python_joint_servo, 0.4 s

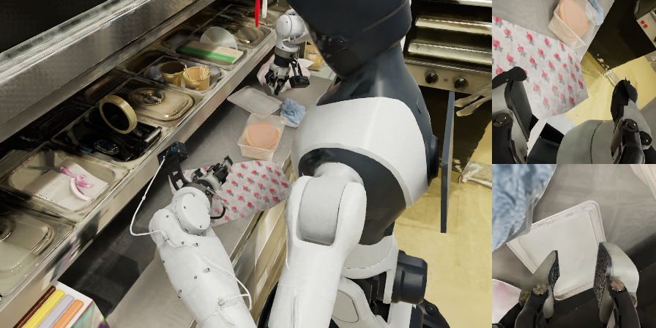R joints -92 35 77 -101 -115 -23 -50, 367 -428 91, 13 24 -96, 53 80 27, 34. L joints 94 -23 -98 -132 -26 -13 -49, 300 116 201, 20 -93 -32, -66 -37 65, 72. Camera -47 676 843, 31 -65 -69, -90 -43 0
right.servo_j([-1.610, 0.616, 1.351, -1.765, -2.004, -0.406, -0.876])
right.gripper.move(0.034)
left.servo_j([1.645, -0.393, -1.707, -2.304, -0.455, -0.234, -0.848])
left.gripper.move(0.072)

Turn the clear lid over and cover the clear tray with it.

right.servo_j([-1.795, 0.512, 1.384, -1.383, -2.236, 0.087, -1.119])
right.gripper.move(0.018)
left.servo_j([1.346, -0.469, -1.333, -2.266, -0.459, -0.175, -0.828])
left.gripper.move(0.060)
